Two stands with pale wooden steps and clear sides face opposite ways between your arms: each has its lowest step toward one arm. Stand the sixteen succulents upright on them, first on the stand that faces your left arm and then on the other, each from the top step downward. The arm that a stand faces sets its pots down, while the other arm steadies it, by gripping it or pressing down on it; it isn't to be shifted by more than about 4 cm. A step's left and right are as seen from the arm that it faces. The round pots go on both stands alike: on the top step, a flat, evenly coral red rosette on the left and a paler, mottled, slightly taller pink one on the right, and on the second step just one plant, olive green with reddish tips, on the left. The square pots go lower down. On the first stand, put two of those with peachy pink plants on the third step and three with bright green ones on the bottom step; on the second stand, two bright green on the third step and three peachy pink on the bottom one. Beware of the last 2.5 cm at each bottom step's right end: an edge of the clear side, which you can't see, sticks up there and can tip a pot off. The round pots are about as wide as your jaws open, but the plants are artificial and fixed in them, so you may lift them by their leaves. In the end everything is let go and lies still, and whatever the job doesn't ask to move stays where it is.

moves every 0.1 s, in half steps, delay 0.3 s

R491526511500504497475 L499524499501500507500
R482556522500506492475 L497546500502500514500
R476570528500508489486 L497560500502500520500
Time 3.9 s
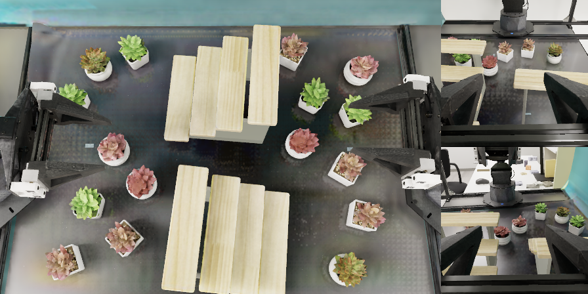C572 R552624295400504505505502600061 L466628289599513499500497400062

R476574530499506484500 L497554500501500524500
R476574528499504482500 L496544501502502528500
R478576529501504477500 L496538501502502528500
R476574528501502477500 L499526501502502528500
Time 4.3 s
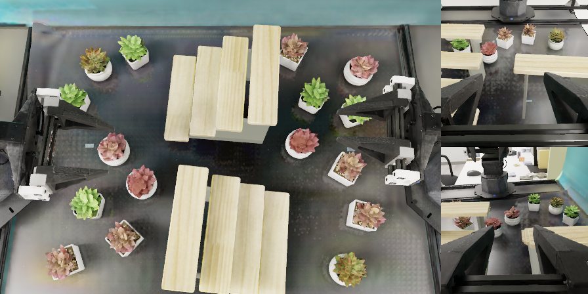C572 R548634300401510509509502600037 L466637289597524499499498400062

R475576526499500476500 L499520501499500528500
R475570526499500479500 L500518503499500528500
R469562526499498482500 L500518506501498527500
R464558526499496484500 L498520507502498528500
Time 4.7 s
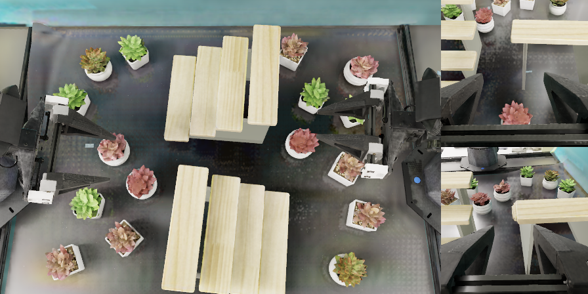C572 R545649305404525512512500599037 L464645288590543497497499400062

R462554527498494486500 L500518506502500528500
R458548526499494493500 L498522504502500531500
R454540524500492500500 L496528507502500537500
R467518512501494504500 L493530507502498540500
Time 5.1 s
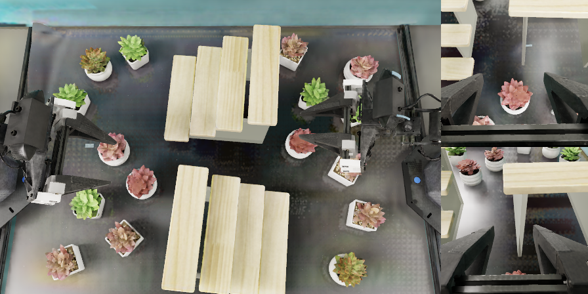C572 R540662310408538510510499599037 L463651288580560497496500400062

R481500506 L491532505501498542500
R487488501 L491536505501498542500
R492486500 L493538504500496541500
R493486501 L501538501499496528500
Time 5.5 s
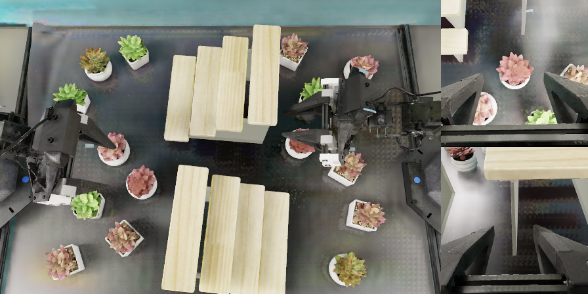C572 R536669313409540507507500600037 L461659288562578498496501400062

R492486500 L508534500501498516500
R493488498 L511528500500498508500
R496490498 L514520500
R497494500 L513514499499498501500
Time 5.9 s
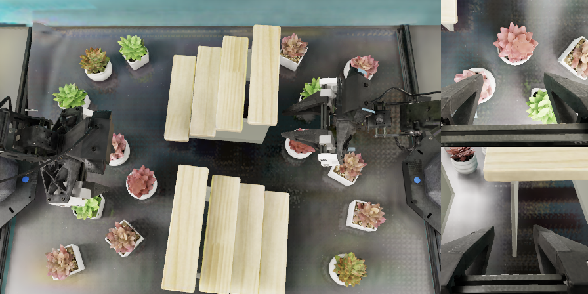C572 R535668313408540507507500600037 L460668289543590499497501400062

R499496499 L508510500
L506504500
L508506500
L508508500
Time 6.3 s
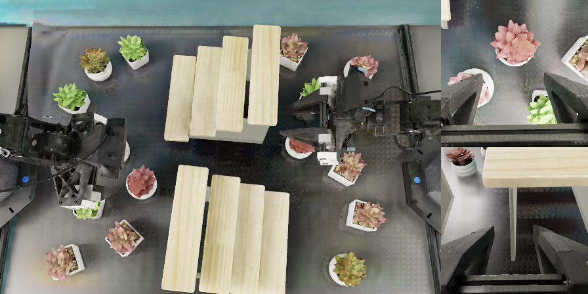C572 R535668313408539507508500600037 L461672289541591499497501400062

L507512502
L506510500
L503504500
hold
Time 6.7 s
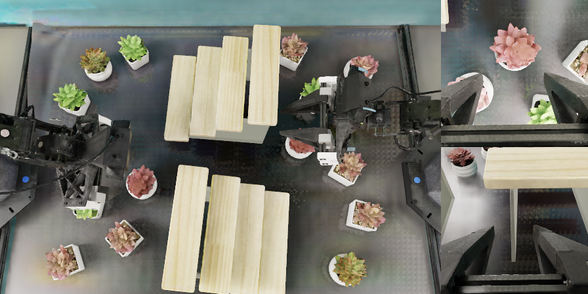C572 R535667313408538507507500600037 L463674289541591499497501400062

hold
hold
R486504502 L511524500
R471510508 L523554501
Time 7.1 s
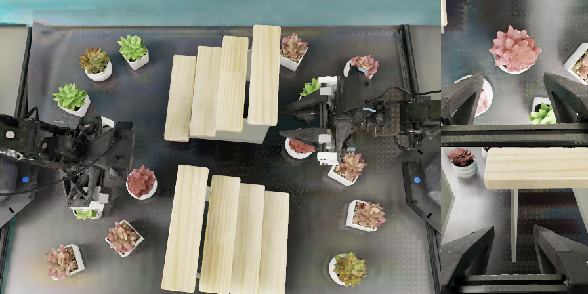C572 R535667313408538507507500600037 L463675288541591499497501400062

R470510506 L523554501
R469512505 L520546501
R467512503 L518538502
R470512503 L513532502
R476510503 L508524500
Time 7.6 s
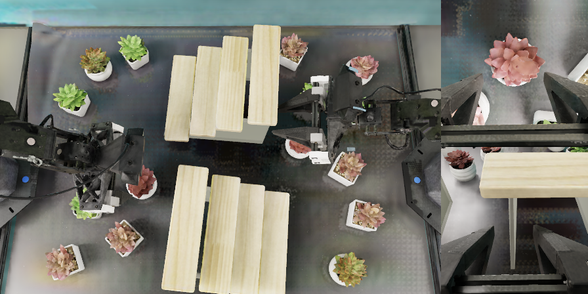C572 R530668314408538507507499600037 L467684288541591499497500400062

R486506502 L504512502500498500460
R493504501 L501504501500498500460
R497502503 L500500503500500500460
R499504501 L499498501500500500460
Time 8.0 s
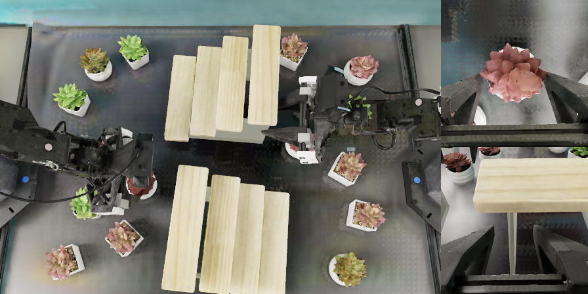C572 R526670314408538507507500600037 L469688288541591499497500400048

L499498501500500500460
L499500501500500500460
R499502501499498499463 L500484503
R499500501499498499463 L499472501
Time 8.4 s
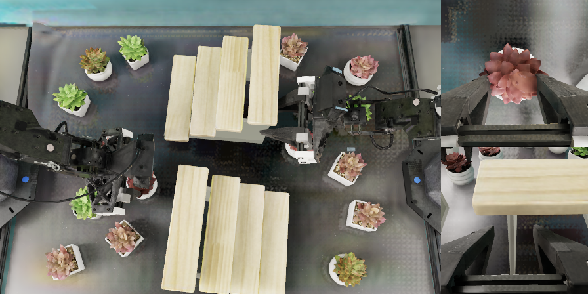C572 R526670314408538507507500600037 L469688288541591499498500400041

R500502503499500499478 L500458500
R501500504500502500494 L510450502
R503502506500502500494 L513452502
R503502503500502500494 L513456502
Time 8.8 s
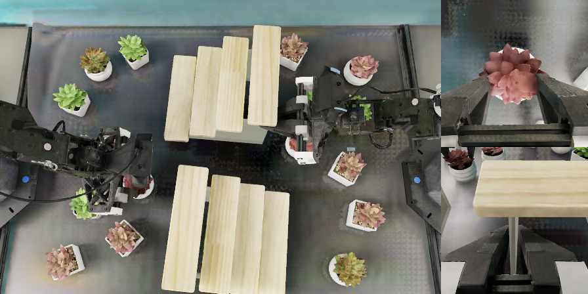C572 R525670314408538505505500600007 L467687288539592499498500400041

R503500503 L513462502
L513466502
L513466502
L511466500
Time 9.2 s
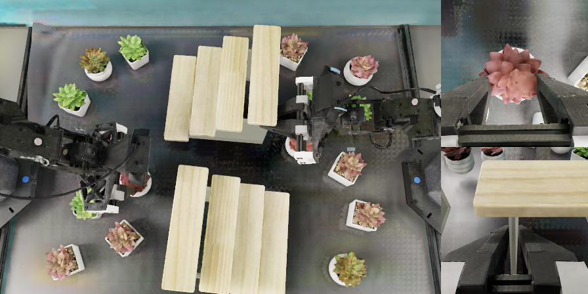C572 R525670314408538506506500600007 L467681288539592499498500400041

L513466502
L513470502
L513478502
L511482500
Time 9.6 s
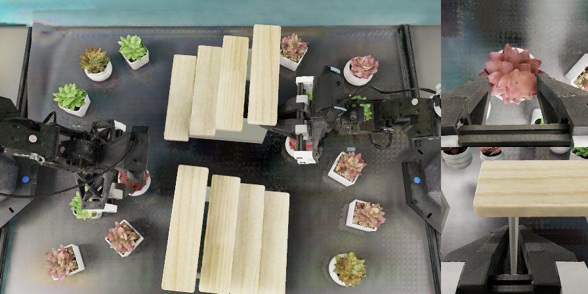C572 R525670314408538506506500600007 L467678288539592499498500400041

L513482502
L513482502
L513484502
L510488502
L506494500
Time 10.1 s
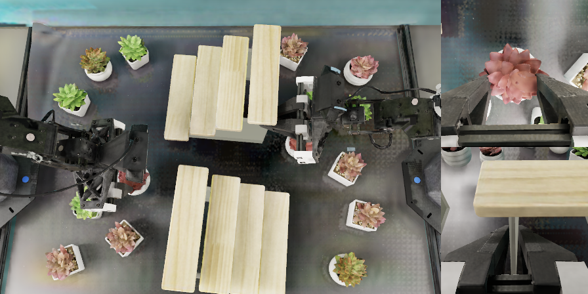C572 R525670314408538506506500600007 L467677288539592499498500400041

L503496503
hold
hold
hold
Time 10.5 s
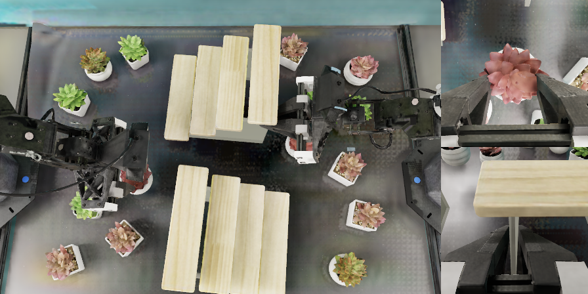C572 R525670314408538506506500600007 L468676288541591499497500400041

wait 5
L518480519
L538458538501498501490
L559444560501494501490
L571442570499494501490
L567450566
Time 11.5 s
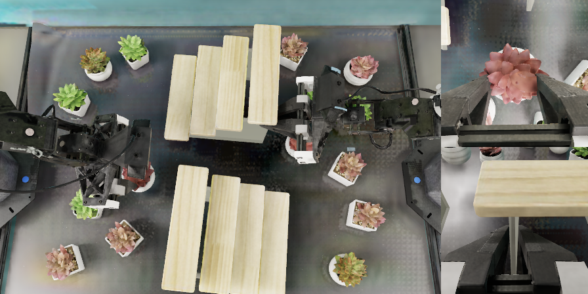C572 R525670314408538506507500600007 L472671291542591500497501400041

L558458558499494501490
L552462550
L536474532
L536474532499496501490
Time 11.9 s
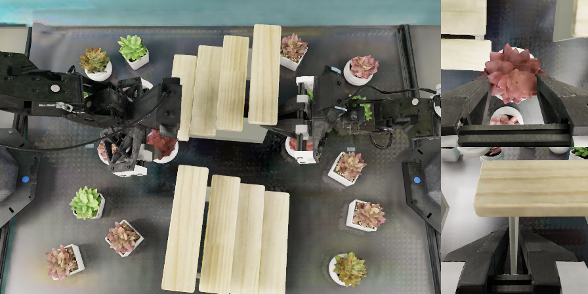C572 R525670314408538506507500600007 L483662303541591501501501400041

L543472540
L554464548
L534476534
L534478534499496501490
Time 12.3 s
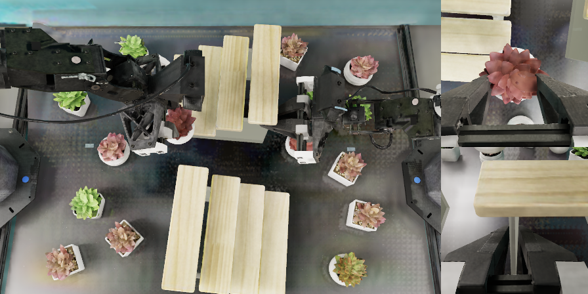C572 R525670314408538506507500600007 L491656310541591502502501400041

L544472538
L554464548
L537474534
L536476535499496499490
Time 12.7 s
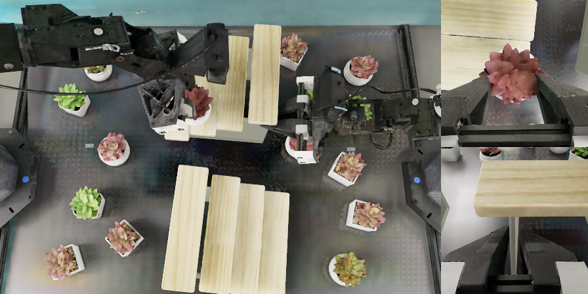C572 R525670314408538506507500600007 L498652317540591502504501400041

L544470538
L552462547500498500490
L536474535
L537474537500498500490
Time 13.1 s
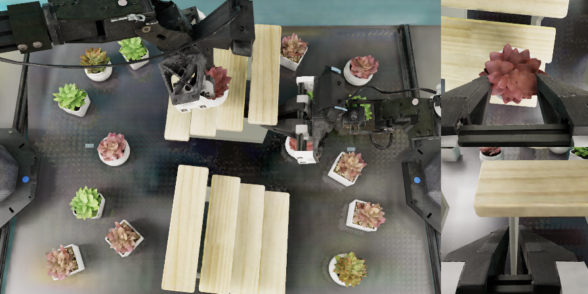C572 R525670314408538506507500600007 L506647324540591503505500400041

L547470541
L554466551500498497490
L537474534
L534478534
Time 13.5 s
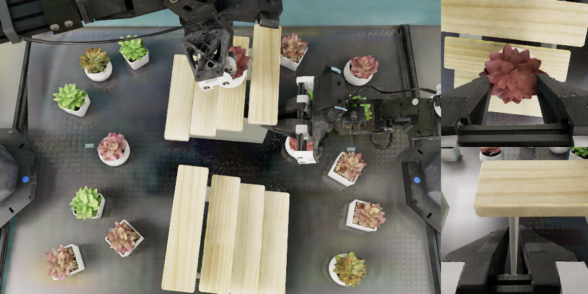C572 R525670314408538506507500600007 L513643332540592503506501400041

L539480530
L539482532
L532480528500498497490
L519484518
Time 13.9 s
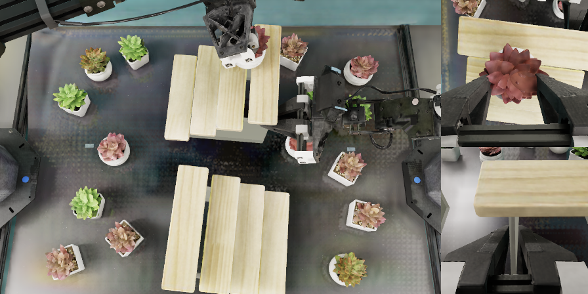C572 R525670314408538506507500600007 L521640339540592503508500400041

L515494510
L514500509
L514502506
L510500505
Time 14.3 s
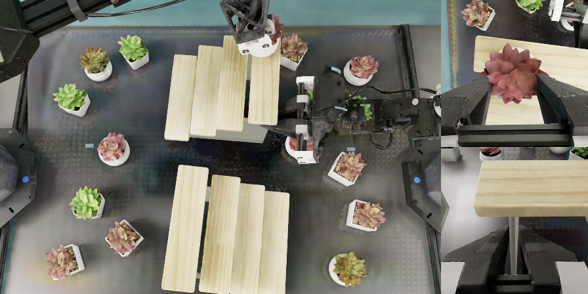C572 R525670314408538506507500600007 L525640343540592504508500400041

L506498503
L504500499
L504504499
L503508497
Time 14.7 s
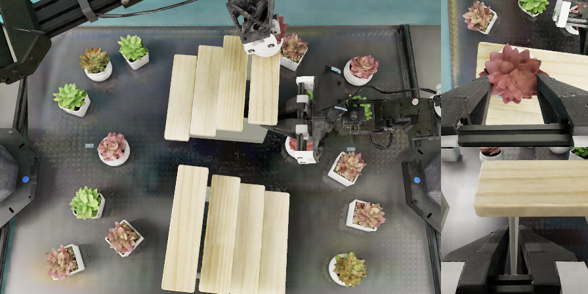C572 R525670314408538506507500600007 L527642344540592504508500400041

L499506496
L499500496
L497498494
L497498494
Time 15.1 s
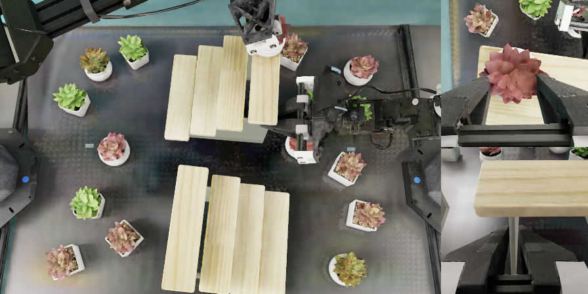C572 R525670314408538506507500600007 L528643345541591504509501400041

L497500494
L499496496
L499498496
L497498494
L497498497
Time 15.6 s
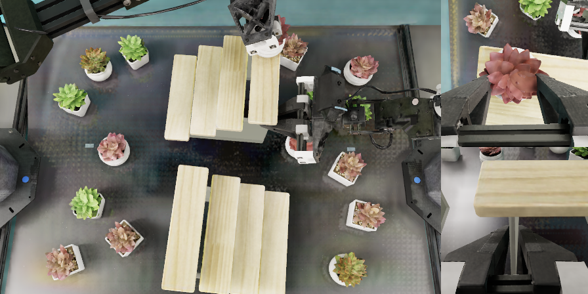C572 R525670314408538506507500600007 L528643345541591504509501400041

L499496496
hold
hold
hold
hold
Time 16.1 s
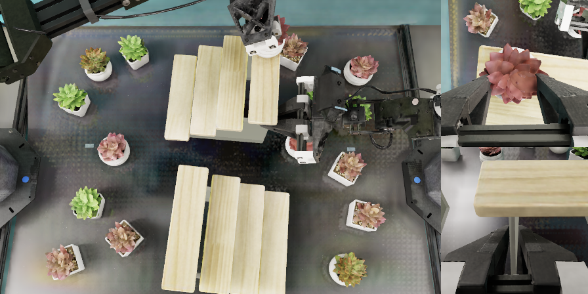C572 R525670314408538506507500600007 L528643345541591504509500400041

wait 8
L500498500500500500514
L500498500500500500511
L500498500500500500508
hold
L503498503
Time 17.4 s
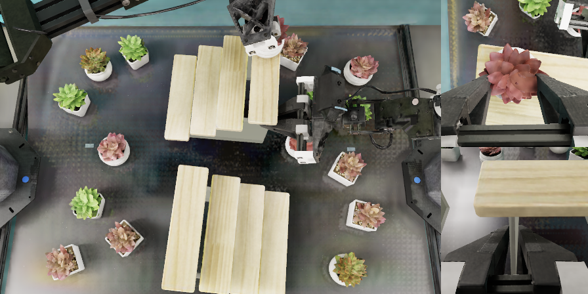C572 R525670314408538506507500600007 L527644344540592503509500400050

hold
L494466500
L486440500
L465458486
L444490476
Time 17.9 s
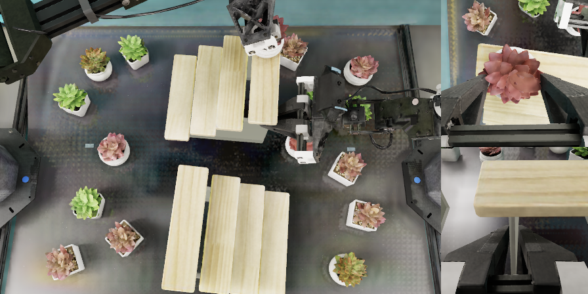C572 R525670314408538506507500600007 L527642344540591503508500400050

L453506479
L448520477501498501511
L440534471500498503511
L432536465500498503506
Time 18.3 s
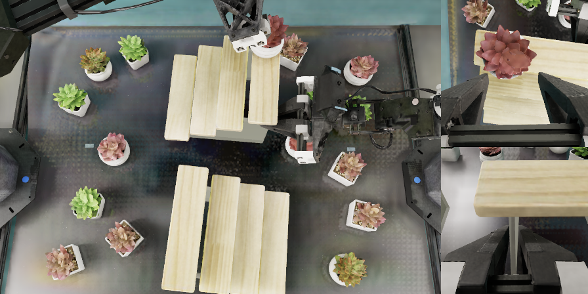C572 R525670314408538506507500600007 L520637341541591504509500400050

L454524477
L453528479
L441536473
L432540465500498503500
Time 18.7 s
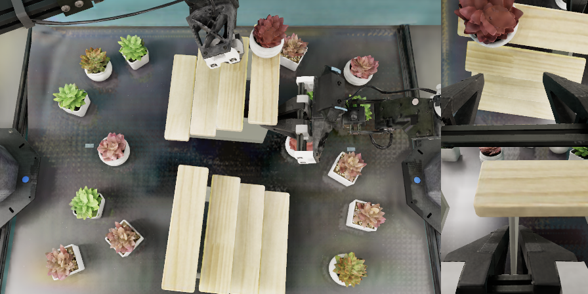C572 R525670314408538506507500600007 L511641336540592504510500401060

L451532474
L451532474
L442540470
L432544465498498504500
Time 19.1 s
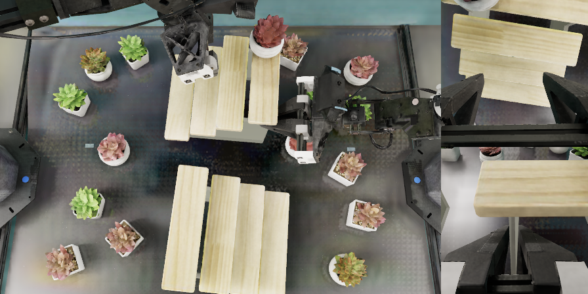C572 R525670314408538506507500600007 L502645332540592505510501401060

L429544465
L428548464498496504500
L428548466
L448540477500498506500
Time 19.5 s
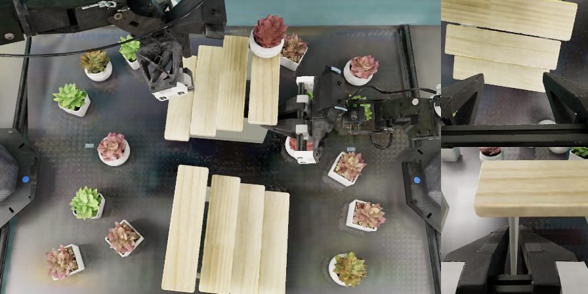C572 R525670314408538506507500600007 L491650327540592505511501401060

L448540477500498506500
L437544471498498507500
L429546465497498506500
L451540477497498506500
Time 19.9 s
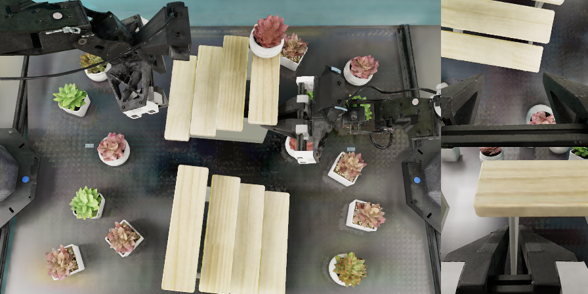C572 R525670314408538506507500600007 L481654322540592506513501401060

L451540477498498507500
L440546471498496507500
L428550466498498507500
L448542477498498507500
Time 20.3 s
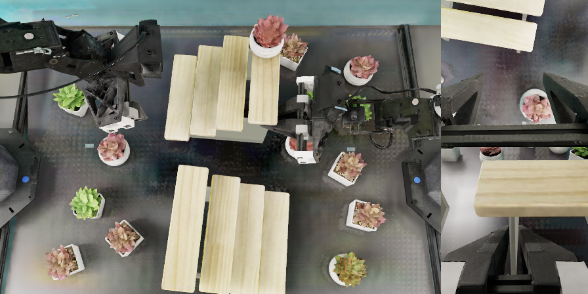C572 R525670314408538506507500600007 L472658317540592506514501401060

L448542477498498507500
L437548471497498508500
L430548469498498507500
L447542478497498508500
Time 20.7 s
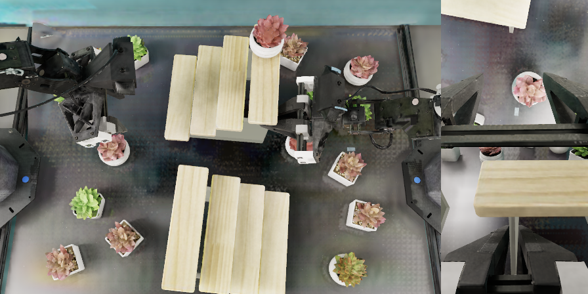C572 R525670314408538506507500600007 L462662313540592507515501401060

L455540482497500508500
L458540482497500508500
L460538483498500507500
L467536485497500508500
